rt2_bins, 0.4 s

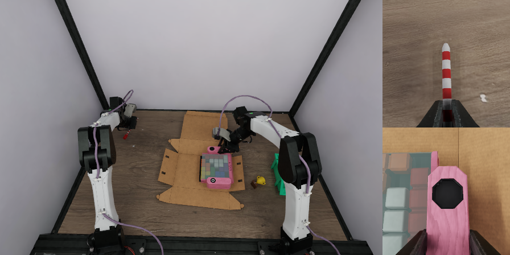R 401 -92 83, 0 55 -83, 100 -6 -5, 30. L 587 372 52, 59 -13 -79, -17 -98 3, 6. Camera -130 48 804, 68 0 -73, 2 -100 1

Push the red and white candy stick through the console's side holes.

0 127 130 136 131 126 128 255 129 128 136 128 124 128 255
